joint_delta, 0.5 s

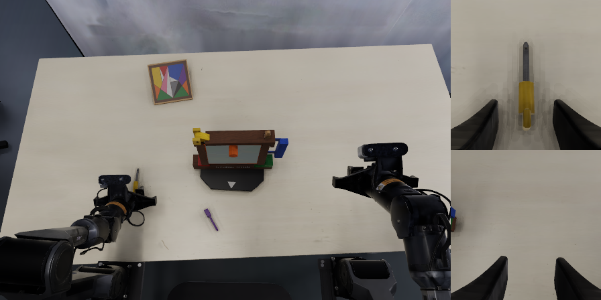R joints -1 49 -43 0 55 0, 215 -296 235, 57 -2 -82, -2 -100 1, 36. L joints -2 90 -6 -1 -25 -5, 242 275 26, 62 -2 -79, -2 -100 0, 42. Camera 7 6 907, 37 0 -93, -3 -100 -1

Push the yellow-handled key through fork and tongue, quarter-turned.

R500500500500500500501 L503569480507449496499
